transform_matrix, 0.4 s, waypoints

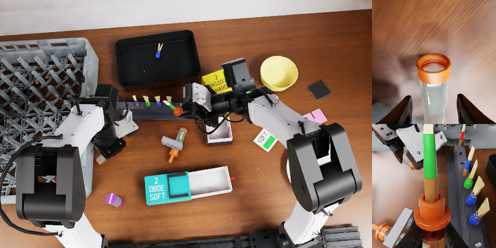R 360 0 128, 7 88 -47, 100 -7 2, 20. L 301 230 27, -9 13 -99, -78 -63 -1, 39. Camera 21 11 915, 36 -2 -93, -8 -100 -1
right matrix: 0.019 0.998 0.067 0.360 0.474 -0.068 0.878 0.000 0.880 0.015 -0.474 0.128; gripper: 0.020
left matrix: 0.618 -0.781 -0.093 0.301 -0.769 -0.625 0.134 0.230 -0.163 -0.011 -0.987 0.027; gripper: 0.039

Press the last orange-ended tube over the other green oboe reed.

right matrix: 0.026 0.997 0.072 0.359 0.471 -0.076 0.879 0.000 0.882 0.011 -0.471 0.128; gripper: 0.016
left matrix: 0.612 -0.784 -0.103 0.297 -0.773 -0.621 0.134 0.234 -0.169 -0.003 -0.986 0.017
